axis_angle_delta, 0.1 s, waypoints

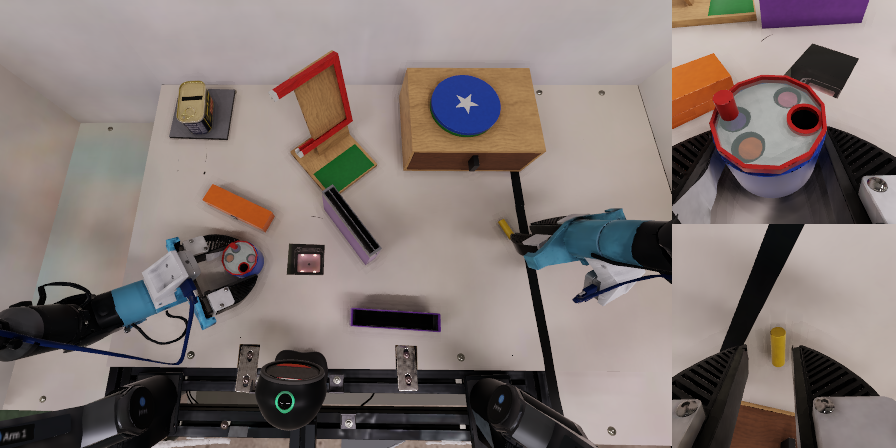R 279 -370 45, 31 14 -94, -47 88 -3, 29. L 230 155 19, 44 -75 -50, -86 -51 0, 64. Camera 142 -26 585, 28 1 -96, 0 -100 -1

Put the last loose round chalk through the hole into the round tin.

right position: 0.3 0.1 -0.1; rotation: 0.93 0.14 -0.34 1.5; gripper: 3.0
left position: -0.3 0.3 -0.6; rotation: 0.69 0.72 -0.11 2.1; gripper: 5.2
